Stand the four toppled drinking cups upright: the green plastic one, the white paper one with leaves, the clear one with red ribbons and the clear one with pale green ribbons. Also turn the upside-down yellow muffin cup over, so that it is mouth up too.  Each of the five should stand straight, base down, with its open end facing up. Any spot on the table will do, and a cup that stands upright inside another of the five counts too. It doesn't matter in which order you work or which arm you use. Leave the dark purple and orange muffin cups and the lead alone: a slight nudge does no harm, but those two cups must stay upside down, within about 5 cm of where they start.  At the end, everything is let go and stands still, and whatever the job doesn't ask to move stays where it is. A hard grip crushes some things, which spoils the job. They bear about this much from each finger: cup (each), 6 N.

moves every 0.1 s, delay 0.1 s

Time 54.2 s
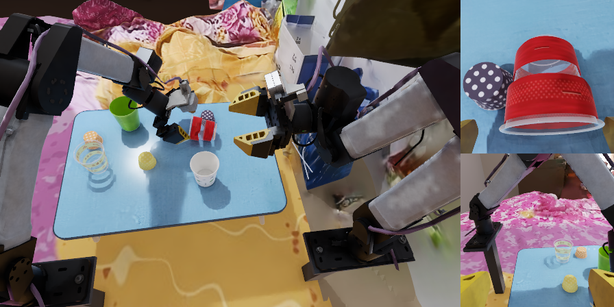C559 R504602326401501487487503599073 L478659369573568494492500400094

L503513493497500502500
L502510493498500502500
L502508493
L502507494
L502507494
L502507494
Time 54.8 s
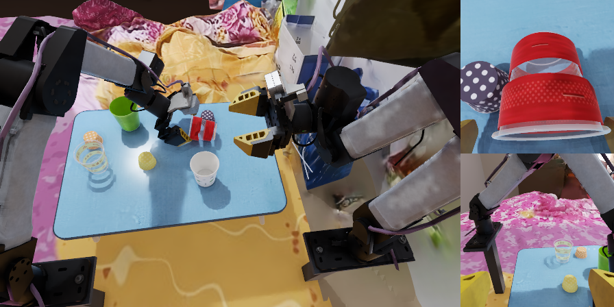C559 R504602326401501487487503599073 L479661368573568493491499400094

L500506495
L498505498
L498503500
L498502501
L499501501
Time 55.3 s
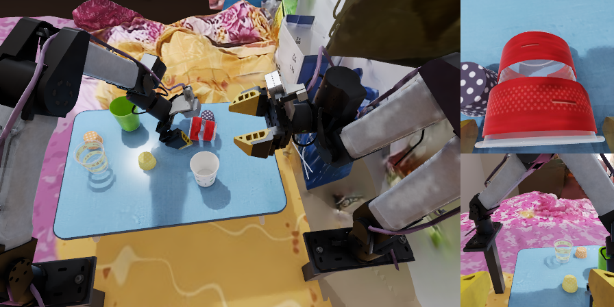C559 R504602326401501487487503599073 L479662367573568492491498400094

L499501500
hold
hold
hold
L500500500499500500476
L500500500499500500476
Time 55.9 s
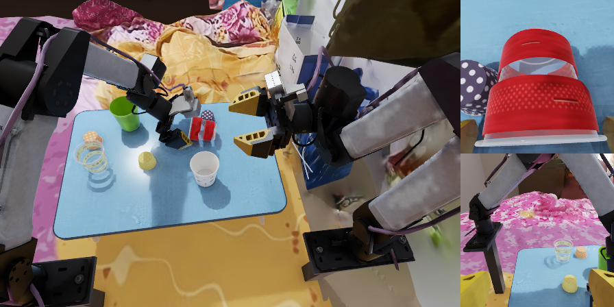C559 R504602326401501487487503599073 L479662367572569492491498400084

L500500500500500500487
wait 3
L498491501500501501500
L497482502501501503500
L495476505504504508500
L493470507508506513500
